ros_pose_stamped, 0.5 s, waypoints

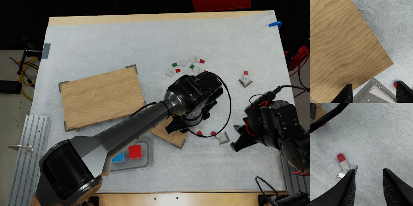R 221 -185 119, 45 25 -86, 58 -81 6, 29. L 243 -47 88, 5 -14 -99, 50 -85 14, 44. Camera 18 48 837, 36 2 -93, -1 -100 -2
right_pose: {position: {x: 0.2211, y: -0.1852, z: 0.1188}, orientation: {x: -0.916, y: -0.300, z: -0.261, w: 0.051}}
right_gripper: {position: 0.0289}
left_pose: {position: {x: 0.2434, y: -0.0474, z: 0.0879}, orientation: {x: 0.962, y: 0.263, z: 0.007, w: 0.072}}
left_gripper: {position: 0.0439}

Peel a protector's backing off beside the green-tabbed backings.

right_pose: {position: {x: 0.2116, y: -0.1253, z: 0.1278}, orientation: {x: -0.891, y: -0.292, z: -0.347, w: 0.032}}
right_gripper: {position: 0.0291}
left_pose: {position: {x: 0.2704, y: -0.0363, z: 0.1053}, orientation: {x: 0.956, y: 0.268, z: 0.000, w: 0.118}}
left_gripper: {position: 0.0005}
